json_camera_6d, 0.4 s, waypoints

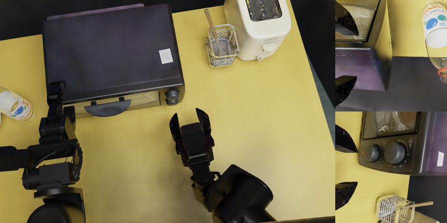R 55 12 916, -11 -65 76, 97 -24 -5, 52. L -254 -37 811, -13 -67 73, -9 -73 -68, 72. Camera 977, 0 -24 -97
{"right": {"position": [0.055, 0.012, 0.916], "rotation": [-0.213, -0.727, -0.653, 0.970, -0.236, -0.054], "gripper": 0.052}, "left": {"position": [-0.254, -0.037, 0.811], "rotation": [-0.988, 0.150, -0.037, -0.085, -0.729, -0.679], "gripper": 0.072}}

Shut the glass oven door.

{"right": {"position": [0.037, 0.008, 0.922], "rotation": [-0.165, -0.736, -0.657, 0.984, -0.172, -0.054], "gripper": 0.054}, "left": {"position": [-0.248, -0.024, 0.810], "rotation": [-0.988, 0.149, -0.035, -0.089, -0.748, -0.658], "gripper": 0.069}}
